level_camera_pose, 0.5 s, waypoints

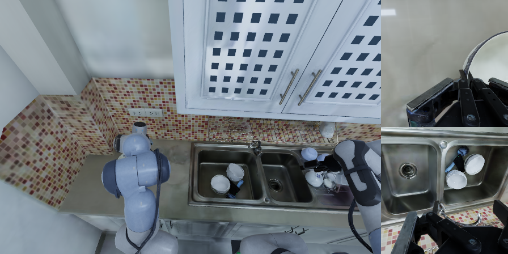R 590 778 415, -32 91 25, -95 -32 -3, 88. L -365 1036 597, -22 96 -20, -97 -19 15, 5. Camera 1345, 0 74 67, 100 0 0
R647695354468591525405468497088 L409759399478596480403481515005

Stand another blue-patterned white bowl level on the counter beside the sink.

R647695354468591525406467497088 L402768403478595478403481517000
